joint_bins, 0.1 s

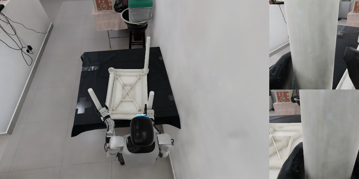R joints 0 -6 32 -53 -1 43 -37, 282 -87 204, 100 -7 -3, -7 -100 2, 36. L joints -1 11 11 -34 -17 27 33, 306 284 193, 86 51 0, 51 -86 3, 55. Camera -186 40 1159, 55 -2 -84, -5 -100 -1

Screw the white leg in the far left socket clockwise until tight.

128 128 128 128 128 128 128 1 124 125 126 131 133 128 133 148
